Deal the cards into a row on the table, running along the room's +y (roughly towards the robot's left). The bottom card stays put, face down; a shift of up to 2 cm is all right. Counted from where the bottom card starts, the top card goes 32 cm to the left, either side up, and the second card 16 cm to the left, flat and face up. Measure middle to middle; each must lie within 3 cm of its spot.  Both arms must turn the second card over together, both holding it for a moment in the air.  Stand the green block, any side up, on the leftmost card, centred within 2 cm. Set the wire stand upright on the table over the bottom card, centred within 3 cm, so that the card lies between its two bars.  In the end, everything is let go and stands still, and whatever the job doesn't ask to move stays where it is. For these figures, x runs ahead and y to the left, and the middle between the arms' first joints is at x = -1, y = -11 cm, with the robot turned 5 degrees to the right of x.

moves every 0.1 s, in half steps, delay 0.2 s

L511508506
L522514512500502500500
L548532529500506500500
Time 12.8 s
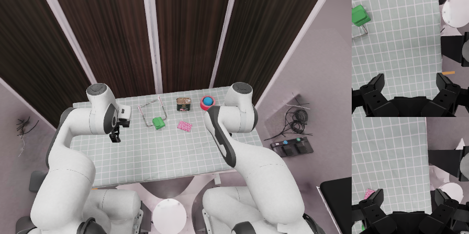C559 R557725363498600496502496400085e560637247 L432723360501600498502498400085e434637243

L574550546500510500500
L604574565499512499500
L625592576497514500500
L636602585497514500500
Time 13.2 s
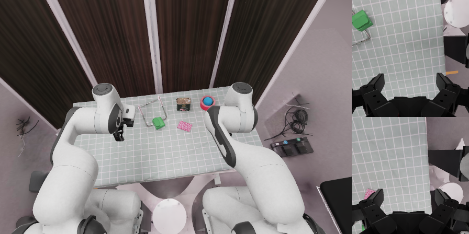C559 R557725363498600496502496400085e560637247 L437725364501600500497500400085e434636247

L641606591496514498500
L642604595496514498500
L644602599494514497500
L645602601494514497500
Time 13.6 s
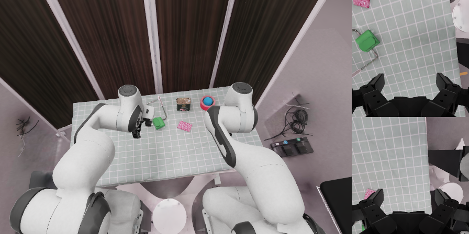C559 R557725363498600496502496400085e560637247 L456738374499600501488501401085e435631264

L645604601494514497500
L644606602496516498500
L642608603497516500500
L641608605499516501500
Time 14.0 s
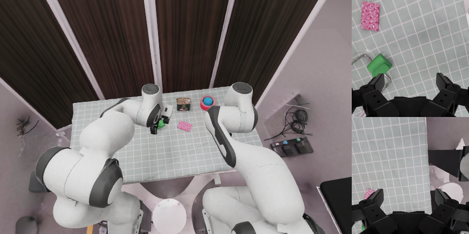C559 R557725363498600496502496400085e560637247 L476751386501600500479501402085e440630288

L642608606499516501500
L634606600499514501500
L626602594499512501500
L602596580500510500500
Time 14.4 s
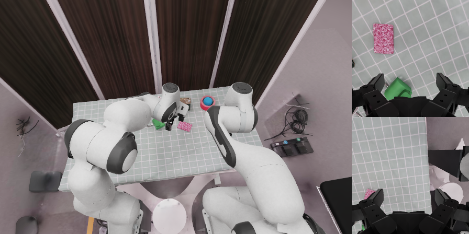C559 R557725363498600496502496400085e560637247 L496764397500600500470500405085e447637310

L580590568500508500500
L551574551
L531560540
L517538531
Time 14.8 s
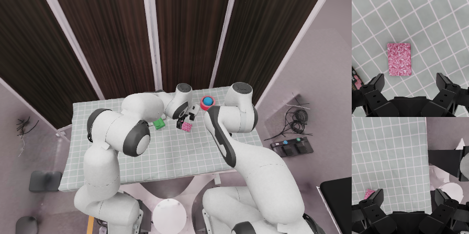C559 R557725363498600496502496400085e560637247 L510776406501600498464499407085e454647326

L509522525
L506512519
L506508516
L505508512
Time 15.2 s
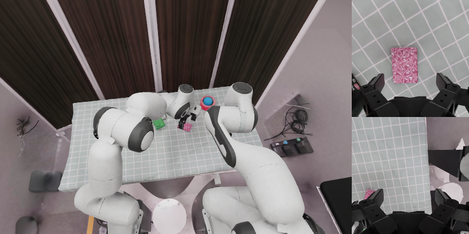C559 R557725363498600496502496400085e560637247 L512782409501600498463498407085e455652330

L505508509
L504508507
L504508507
L503508506
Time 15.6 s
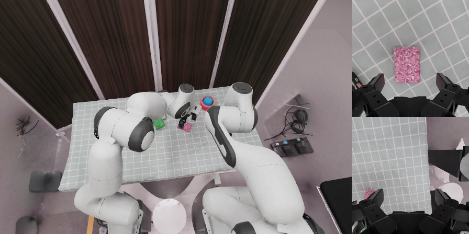C559 R557725363498600496502496400085e560637247 L513781409501600498464499407085e456652331

L501506504
L500504503
hold
hold
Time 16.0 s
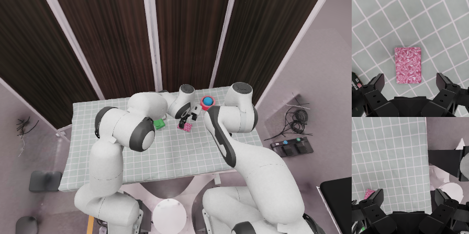C559 R557725363498600496502496400085e560637247 L513782410500600499464499407085e456653331

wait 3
L503516500500500500481
L504532502500498500481
L507554502500496500484
L508572503500496500493
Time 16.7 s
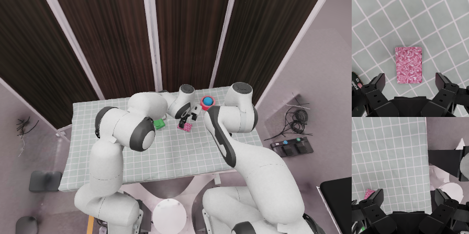C559 R557725363498600496502496400085e560637247 L513783410500600499464500407078e457654332

L508566503
L507552505500496500500
L505530506
L504514507
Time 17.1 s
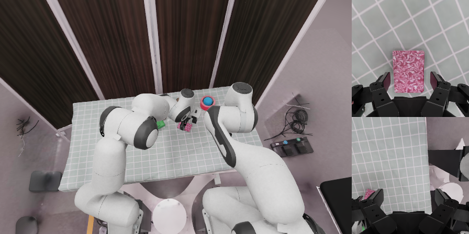C559 R557725363498600496502496400085e560637247 L514792410500600499466499406066e459658335

L503502506
L501498504
hold
hold
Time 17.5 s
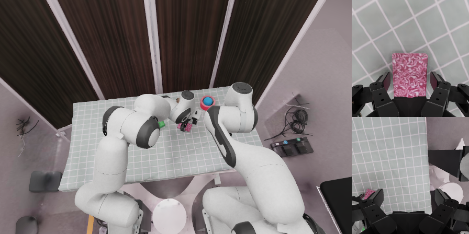C559 R557725363498600496502496400085e560637247 L514795410500600499467499406066e460660337

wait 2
L500498500500500500483
L500500500500500500483
L500500500500500500486
L500500500500500500495
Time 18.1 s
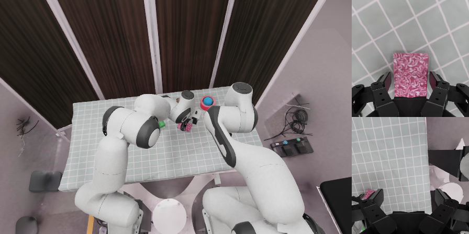C559 R557725363498600496502496400085e560637247 L514795411500600500467500406059e460660337

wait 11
L499486499
L499474499
L499440499500492500500
L499406499500486500500
L468384470499476501500
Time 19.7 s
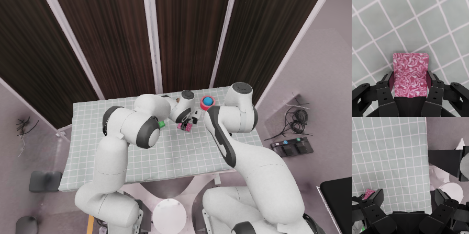C559 R557725363498600496502496400085e560637247 L515795411500600500467500406052e459659336

L436376442497468500500
R492510510 L397406401494466500500
R484518518500504500500 L363438376494464500500
R463542539500508500500 L343464365494464500500
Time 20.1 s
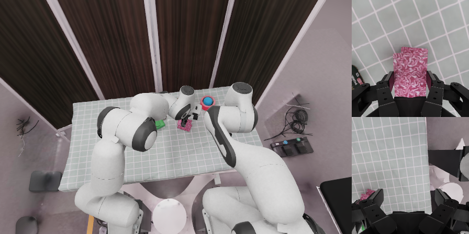C559 R557725363498600496502496400085e560637248 L512783411500600502477502403052e457653330

R445566558500514500500 L337478367497462497500
R421596580499518499500 L330480384500462497500
R406616593496520498500 L328480402502462496500
R397628604494522500500 L322478429502462496500
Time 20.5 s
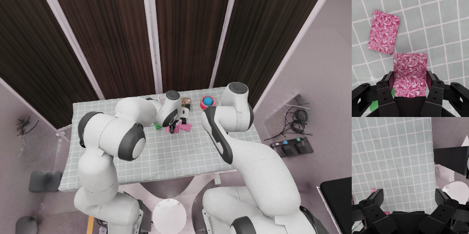C559 R553728368498600499498499400085e560635253 L491779396499600499495499400052e449641318

R394630612493524501500 L321478451502462496500
R392630619494526503500 L323480477502466496500
R393630623494526503500 L326482496502468496500
R393632623496526501500 L331490510503468494500
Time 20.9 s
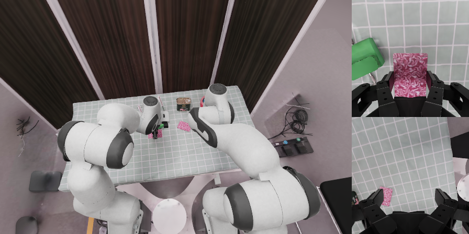C559 R539744381500600501488501401085e557630274 L464778388498600499515499401052e442636309

R395632625496524498500 L338496520503468494500
R402630618496522498500 L386532535502476496500
R408626610497520500500 L435564553502482496500
R429616591497516500500 L490588560500492494500
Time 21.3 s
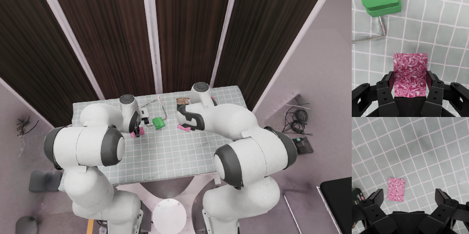C559 R525761396500600501476501403085e553632302 L437777390498600500532500405052e436635308

R444606575499514499500 L524602562499498496500
R466586552499510499500 L530592551
R480568537500506497500 L531574540
R490544525 L523548528499496496500
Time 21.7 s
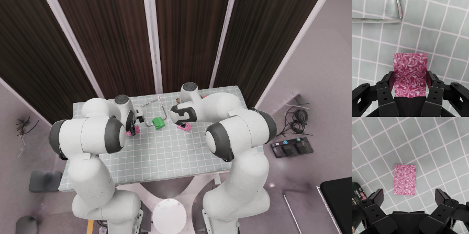C559 R514776408499600500469499405085e550640322 L432787397498600501536501407052e434640318

R495526518 L516530521500496494500
R496514514 L511514515500496494500
R497510511 L509504510500496494500
R497510508 L508500509
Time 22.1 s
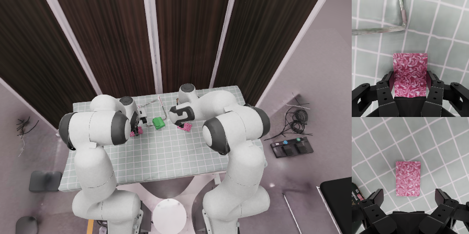C559 R513781410499600499467499406085e549644328 L434795400498600499536500407052e436645327

R498510504 L508500506
R499510501 L508500503
R500506500 L508502503
L508502503
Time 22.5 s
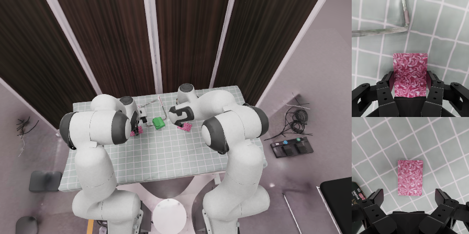C559 R512782411500600500467500406085e548645329 L434795401498600500536500407052e436646327

L508502503
L508500503
L508500503
L507500502
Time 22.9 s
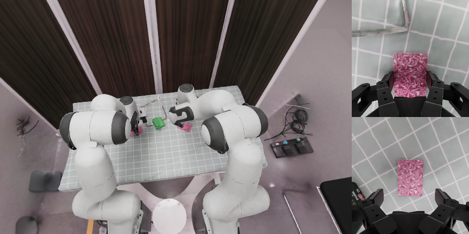C559 R512783411500600500467500406085e548645329 L434796401498600500537500407052e436646327

L504502502
hold
hold
hold
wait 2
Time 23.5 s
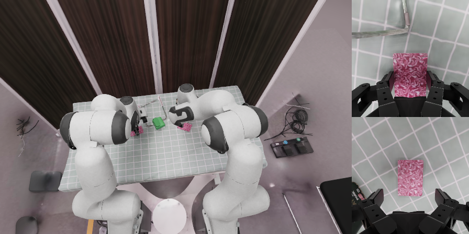C559 R512783411500600500467500406085e548645329 L435796401499600500538500407052e436646327

hold
hold
hold
hold
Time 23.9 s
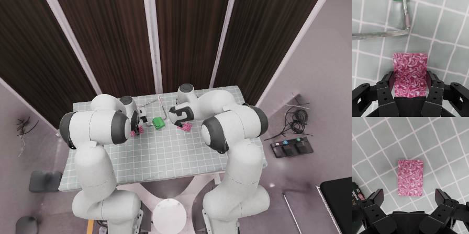C559 R512783411500600500467500406085e548645329 L435796401500600500538500407052e435646328

hold
hold
L500498500500500500516
L500498500500500500516
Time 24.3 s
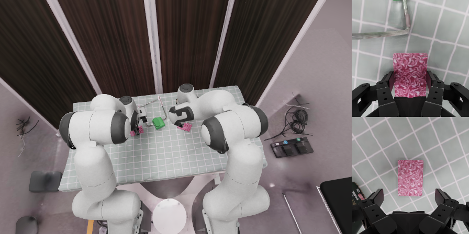C559 R512783411500600500467500406085e548645329 L435796401500600500537499407052e435646328

L500498500500500500514
L500498500500500500506
hold
hold
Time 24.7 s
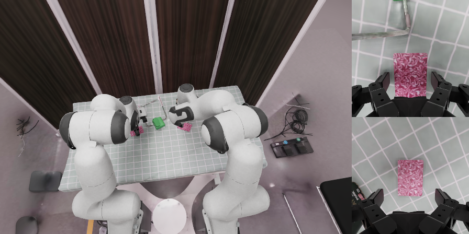C559 R512783411500600500467500406085e548645329 L435796401500600500537500407068e435646328

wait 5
R501516499500502500481 L500484497
R501532499500502500481 L500470497
R501558499500504500485 L500440497500512500500
R497578500 L500414494500524500500
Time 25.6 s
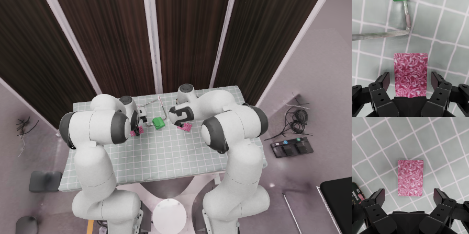C559 R513783411500600500467500406076e548646330 L435795402501600500537500407068e435645327

R496576501 L499386493499548501500
R493566504497504500500 L496366490499566501500
R493544507 L503366489500578503500
R491528511 L508372488500584503500
